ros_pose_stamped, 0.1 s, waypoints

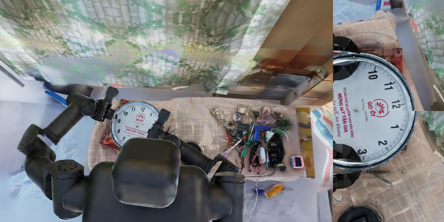R 309 -3 85, 20 -7 -98, -36 -93 -1, 16. L 405 251 88, 19 -8 -98, -35 -94 1, 15. Camera 2 -45 1420, 32 1 -95, 6 -100 1
right_pose: {position: {x: 0.3091, y: -0.0031, z: 0.0854}, orientation: {x: 0.978, y: -0.181, z: 0.103, w: 0.015}}
right_gripper: {position: 0.0156}
left_pose: {position: {x: 0.4049, y: 0.2510, z: 0.0878}, orientation: {x: 0.979, y: -0.177, z: 0.100, w: 0.025}}
left_gripper: {position: 0.0154}

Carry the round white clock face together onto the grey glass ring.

right_pose: {position: {x: 0.3113, y: -0.0050, z: 0.0734}, orientation: {x: 0.978, y: -0.181, z: 0.098, w: 0.017}}
right_gripper: {position: 0.0000}
left_pose: {position: {x: 0.4069, y: 0.2511, z: 0.0758}, orientation: {x: 0.978, y: -0.180, z: 0.106, w: 0.018}}
left_gripper: {position: 0.0000}
